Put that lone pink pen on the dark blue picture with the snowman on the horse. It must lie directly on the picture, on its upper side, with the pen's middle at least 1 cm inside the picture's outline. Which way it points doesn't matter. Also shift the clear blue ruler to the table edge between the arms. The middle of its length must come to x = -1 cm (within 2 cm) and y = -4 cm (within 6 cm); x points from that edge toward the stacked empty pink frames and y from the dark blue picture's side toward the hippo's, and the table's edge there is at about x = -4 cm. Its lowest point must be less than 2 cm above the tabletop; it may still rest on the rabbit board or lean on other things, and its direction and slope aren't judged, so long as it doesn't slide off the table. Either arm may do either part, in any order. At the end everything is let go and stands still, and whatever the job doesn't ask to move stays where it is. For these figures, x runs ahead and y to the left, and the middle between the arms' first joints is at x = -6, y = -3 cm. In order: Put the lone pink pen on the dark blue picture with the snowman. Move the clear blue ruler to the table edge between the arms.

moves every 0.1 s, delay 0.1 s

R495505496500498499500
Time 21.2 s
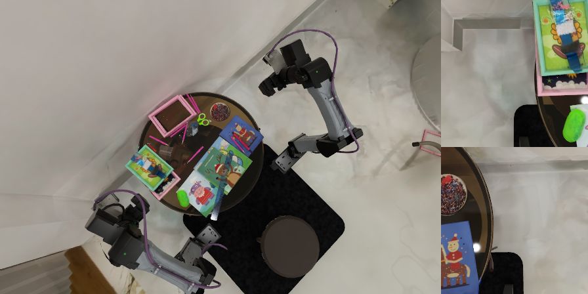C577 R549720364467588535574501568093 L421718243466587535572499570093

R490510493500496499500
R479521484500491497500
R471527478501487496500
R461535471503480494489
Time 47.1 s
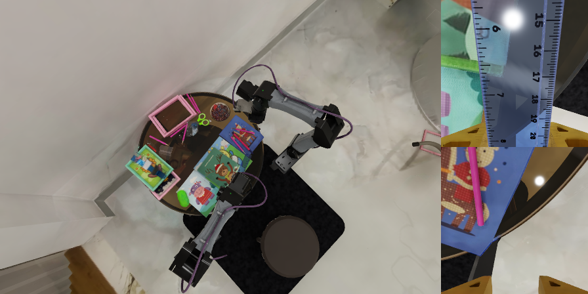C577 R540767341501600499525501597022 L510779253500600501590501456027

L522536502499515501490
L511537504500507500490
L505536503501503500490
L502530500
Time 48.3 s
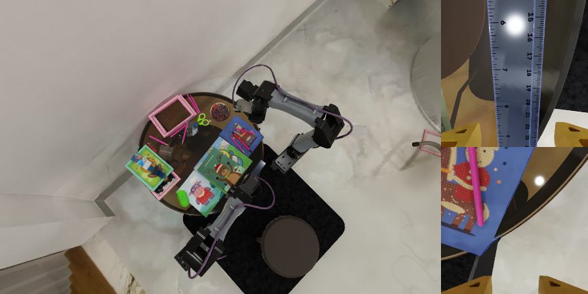C577 R540767341501600499525501597022 L519789253501600502579501439038

L497502496498500502500
L497486496498500502500
L497470496498500502500
L498458498
L497453496
L494464493497500503500
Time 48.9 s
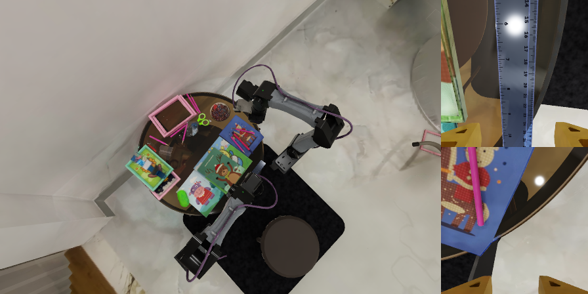C577 R540767341501600499525501597022 L520780255501600503579501439038

L492476490496500504500
L492490490495500504500
L493497491496500503500
L495499494
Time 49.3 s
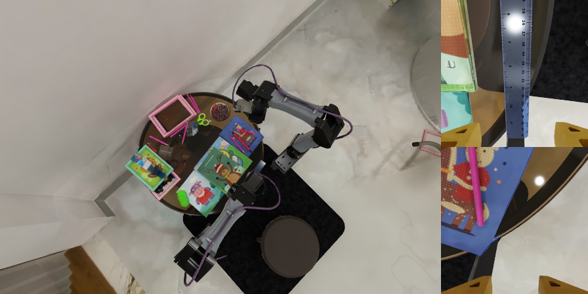C577 R540767341501600499525501597022 L519772254500600501579501439038

L497500497
L499500498
hold
hold
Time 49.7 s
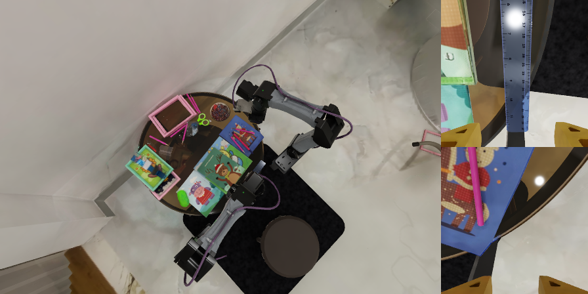C577 R540767342501600499525501597022 L519772253499600500579501438038

hold
hold
hold
hold
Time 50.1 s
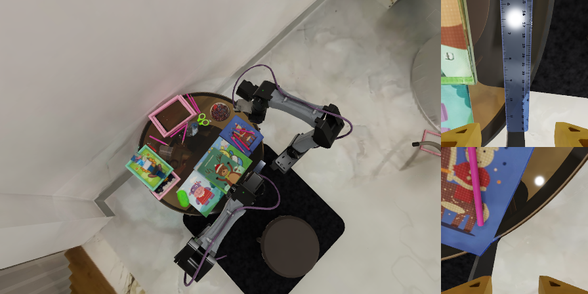C577 R540767342501600499525501597022 L519771253499600500579501438038

hold
hold
hold
hold
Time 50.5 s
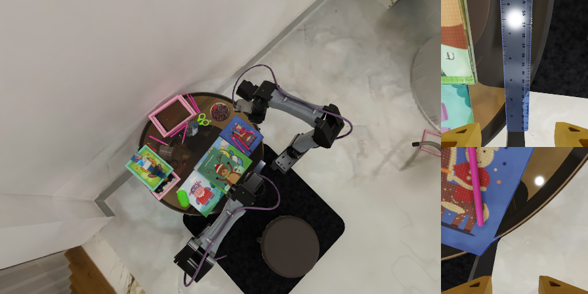C577 R540767342501600499525501597022 L519771253499600500579501438038

hold
hold
hold
hold
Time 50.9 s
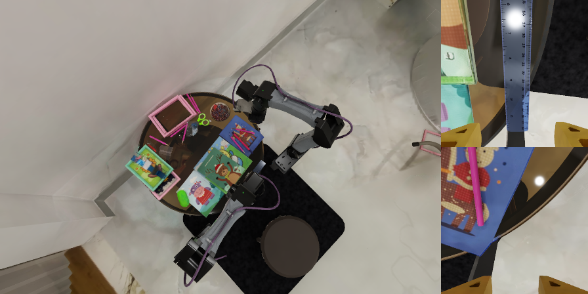C577 R540767342501600499525501597022 L519771253499600500579501438038

done
